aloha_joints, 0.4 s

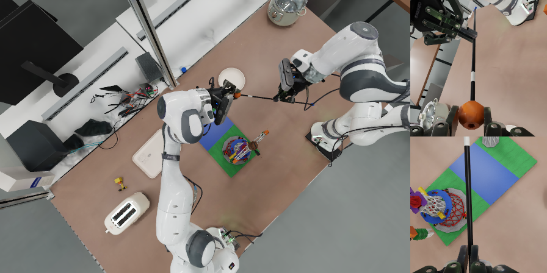R joints 30 -23 0 -119 15 109 -18, 392 -220 457, 5 31 -95, 74 -65 -17, 5. L joints -3 43 -60 -62 -15 117 130, 528 -79 496, -27 -80 -53, -33 59 -74, 28. Camera 409 205 1181, 10 -9 -99, -68 -74 0
[-0.050, 0.749, -1.039, -1.076, -0.258, 2.036, 2.270, 0.33, 0.525, -0.405, 0.005, -2.083, 0.262, 1.905, -0.318, 0.06]

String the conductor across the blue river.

[-0.058, 0.755, -1.036, -1.086, -0.264, 2.059, 2.268, 0.00, 0.525, -0.405, 0.004, -2.083, 0.262, 1.904, -0.318, 0.01]
